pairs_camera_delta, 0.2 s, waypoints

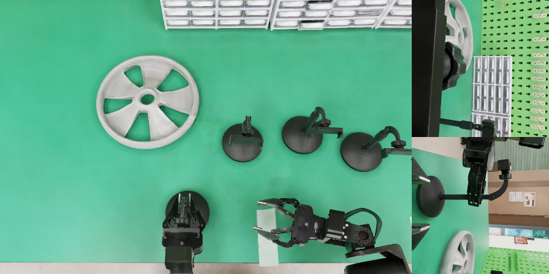R 123 183 824, -96 -17 23, 24 -91 34, 50. L -48 146 812, 0 -86 52, 100 0 0, 16. Camera 947, -1 -36 -93

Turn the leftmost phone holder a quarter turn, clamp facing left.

R: position x=-35 y=+6 z=+18 rotation rx=-0.7 ry=-1.1 rz=-7.2 grip=-1 | L: position x=+51 y=+16 z=-3 rotation rx=-0.3 ry=+0.4 rz=+0.4 grip=-16
